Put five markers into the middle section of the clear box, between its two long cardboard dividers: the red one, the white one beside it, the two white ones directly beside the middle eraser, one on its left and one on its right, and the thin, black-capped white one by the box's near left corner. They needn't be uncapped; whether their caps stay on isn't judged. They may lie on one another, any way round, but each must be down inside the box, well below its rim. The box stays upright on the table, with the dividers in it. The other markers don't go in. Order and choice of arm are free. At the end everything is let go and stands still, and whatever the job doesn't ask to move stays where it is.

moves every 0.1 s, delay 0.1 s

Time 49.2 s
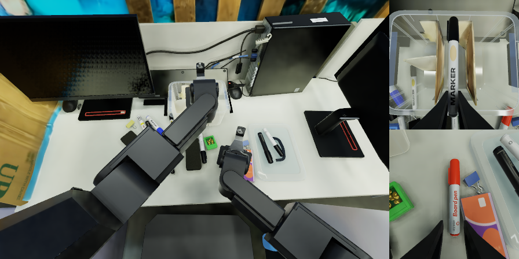C561 R538652311523583551595492469028e575605237 L505627353497587549600501505012e457592275

R500509498 L501513505489499499500
R501512496 L502515507487499498500
R501513494 L505516507487499498500e507481522
R501512494 L505517505486499498500e508480523
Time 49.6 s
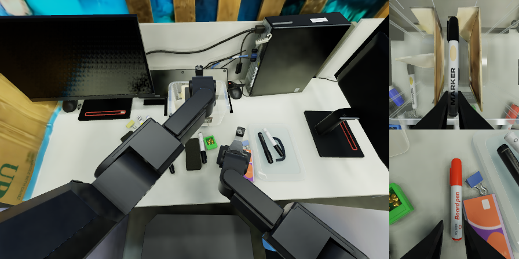C561 R537655312523583551595494469028e574605236 L505634354500595533600499505012e458589280

R500510495 L501517506488500501500
R501509495 L503520503488499499500
R500509494 L506522499488499498500
R500509494 L504521499489499499500
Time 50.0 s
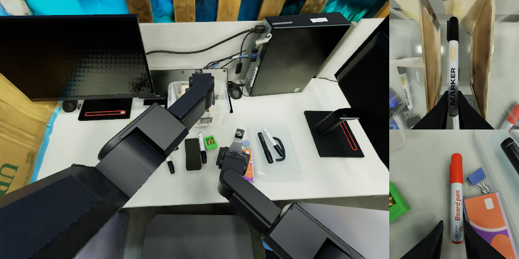C561 R538658312523583551595493469028e573606236 L505642356499598518600501504012e461582286

R500509495 L502518500490499499500
R500509495 L503515499491499499500e513479516
R501506495 L504508498494498499500
R500504495 L501503498
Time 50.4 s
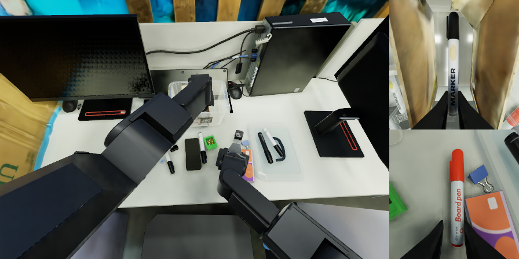C561 R537660312523583551595493469028e573606235 L504647357500600508600499506013e464578291

R500503495499500500495 L505502496499500500514
R500503495499500500495 L507500497500501500507
R500503495499500500493 L508500497
R500502495499500500493 L506500497
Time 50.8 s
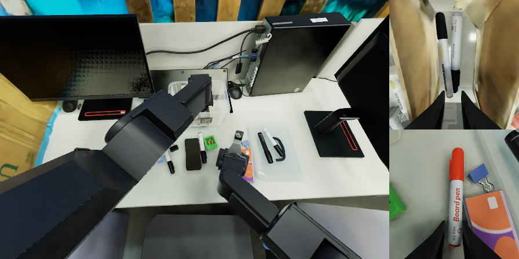C561 R537660312523583551595493468021e573606235 L505647356500600508600500506020e465577292

R500502496499500500493 L503500498
R500501498500500500493
R500501498500500500495
R500501497499500500495
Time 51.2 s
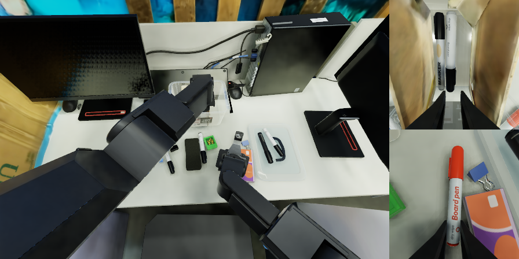C561 R537660312523582552595494468018e573606235 L505647356500600508600500505019e466577291

R501490499499500500507 L500492500503500500500
R501479499 L500486501507500500500
R501458502503496501500 L502474503514501499500
R501442506507492501500 L496468503518500500500
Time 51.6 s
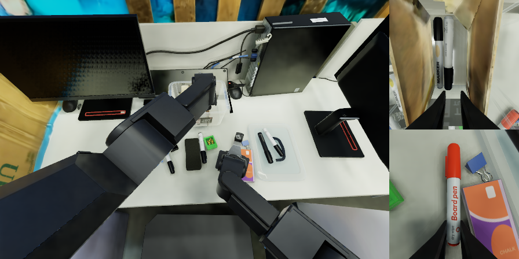C561 R536657307522587545595493469018e575605235 L506642357498599516600501506019e463580289

R504430508510490502500 L499464499521501500500
R500426508510489504500e533487509 L503461495521502500500
R491434518509489504500e519489517 L499469486518502497500e472515482
R484447525507490504500 L490478482515501496500e468515480
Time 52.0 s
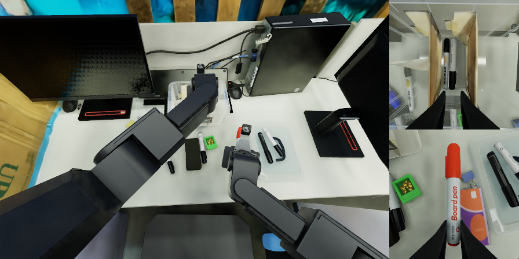C561 R536636307512585552598498480018e584602238 L506629356498591542600500506019e455587281

R483455529507491502500 L482484481513501498500
R481467532505493501500 L478492477510500496500
R477479533503494501500 L476496474507501494500
R473486536502495500500 L469499473506500494500
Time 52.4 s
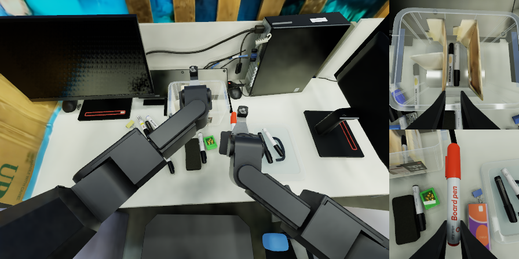C561 R530626317506583555599500489018e583600246 L498626348502584555600495504019e444593273

R479492526502496500500 L475498482504499496500
R481494526501496500500 L477500483503499495500
R481495529500496499500 L474502482504499493500
R475490539501496499500 L465508475504498494500
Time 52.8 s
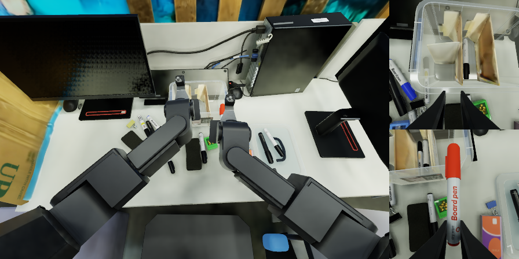C561 R522628325503585552600500494018e577599255 L490627341508580560599487504019e434597262

R481488530502497500500 L472508480502498497500
R485491529502498500500 L482513489500498496500
R485494532501497499500 L485520496499498494500
R483491540501497499500 L479528496498496495500
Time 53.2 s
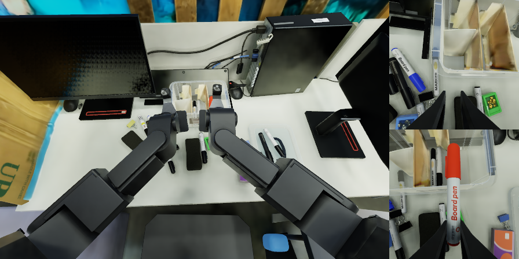C561 R514628334500586550600500500017e571597263 L484632337513577562598480504019e428600252

R488486535 L480529492496496497500
R493489529502499500500 L483527495495496499500
R493493524 L488521502497497499500
R494491525502499499500 L491520503497497499500
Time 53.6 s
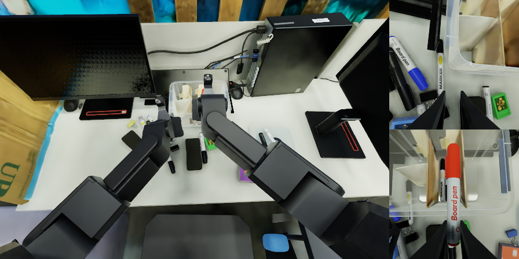C561 R510628343499587549600500503017e566594270 L479642335514579559597477508019e427601248

R493488523 L493517502497498499500
R495488520 L497512501497498498500
R496489517502500500500 L497509502498498498500
R496489516 L497507503
